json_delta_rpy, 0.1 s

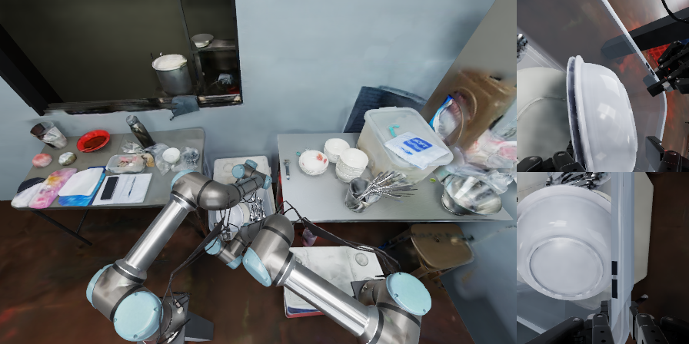R 462 264 -280, 58 5 -81, -81 -7 -58, 23. L 613 192 -249, -49 49 -73, -44 58 68, 72. Camera -97 50 971, 62 -3 -78, -7 -100 -1

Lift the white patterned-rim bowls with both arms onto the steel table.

{"right": {"grip": 0.00}, "left": {"position": {"x": -1.2, "y": 0.1, "z": 0.1}, "rotation": {"roll": 0.6, "pitch": -0.2, "yaw": 1.3}, "grip": 0.75}}
